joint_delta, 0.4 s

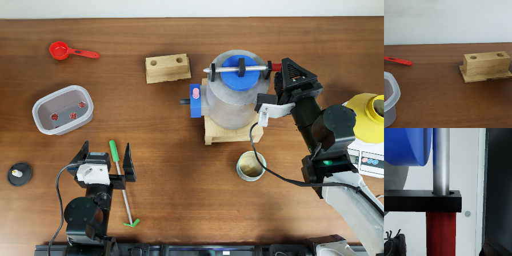R joints 8 73 30 41 -11 -90, 396 -161 277, 95 32 -2, 2 0 100, 40. L joints -2 1 1 -6 -1 2, 244 240 184, 99 -2 -13, -2 -100 0, 95. Camera 30 33 898, 35 1 -94, 1 -100 -1

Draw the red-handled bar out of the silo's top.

R502505501504508499499
